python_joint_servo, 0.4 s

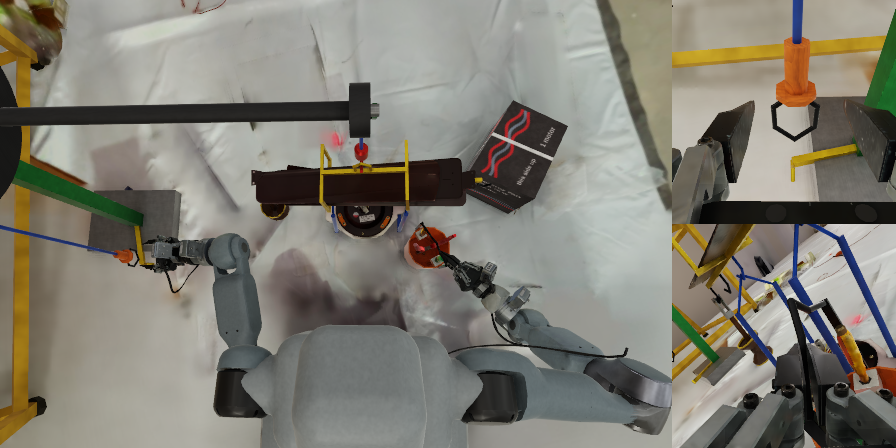R joints -79 22 -22 89 85 45 -46, 291 -225 280, 67 74 -7, 62 -61 -49, 6. L joints 74 -78 -44 -102 -33 6 -80, 282 627 326, 0 95 -33, 100 0 0, 58. Camera 127 -7 1591, 19 7 -98, 1 -100 -6
right.servo_j([-1.374, 0.383, -0.392, 1.545, 1.491, 0.778, -0.804])
right.gripper.move(0.006)
left.servo_j([1.290, -1.358, -0.776, -1.787, -0.582, 0.107, -1.399])
left.gripper.move(0.058)

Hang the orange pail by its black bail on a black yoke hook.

right.servo_j([-1.539, 0.363, -0.189, 1.709, 1.455, 0.796, -0.521])
right.gripper.move(0.000)
left.gripper.move(0.059)
